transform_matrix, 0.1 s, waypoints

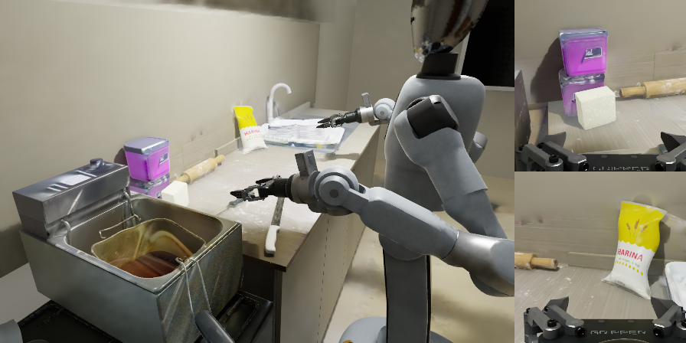R 430 -381 305, 93 23 -27, 23 -97 -1, 90. L 423 345 292, 93 -24 -27, -25 -97 -3, 102. Camera 10 1097 685, 41 -83 -37, -90 -44 0
right matrix: 0.267 0.233 0.935 0.430 0.053 -0.972 0.227 -0.381 0.962 -0.012 -0.272 0.305; gripper: 0.090
left matrix: 0.257 -0.253 0.933 0.423 -0.093 -0.967 -0.237 0.345 0.962 -0.026 -0.272 0.292; gripper: 0.102

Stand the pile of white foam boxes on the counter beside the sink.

right matrix: 0.323 0.225 0.919 0.437 0.058 -0.974 0.218 -0.428 0.944 -0.017 -0.328 0.311; gripper: 0.075
